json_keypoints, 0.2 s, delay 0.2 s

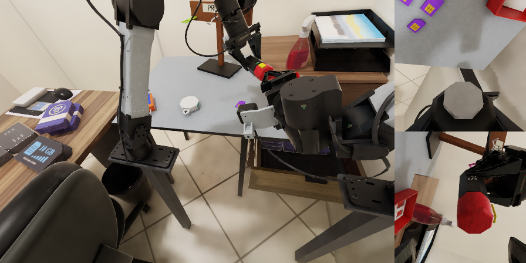R 160 -34 162, 94 32 -12, 0 35 94, 77. L 285 26 164, -28 -48 -83, 49 -82 31, 40. Camera -241 4 438, 62 29 -73, 28 -95 -14
{"right": {"points": [47.4, -73.1, 176.4, 160.3, -51.3, 116.8, 159.8, -17.1, 208.0]}, "left": {"points": [318.5, 84.0, 264.3, 300.0, 2.1, 173.5, 270.8, 50.7, 155.2]}}

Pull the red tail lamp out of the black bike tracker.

{"right": {"points": [51.0, -65.6, 184.6, 164.2, -43.3, 125.5, 163.9, -11.5, 218.2]}, "left": {"points": [318.5, 82.1, 257.4, 287.3, 17.9, 160.5, 277.2, 34.3, 155.0]}}
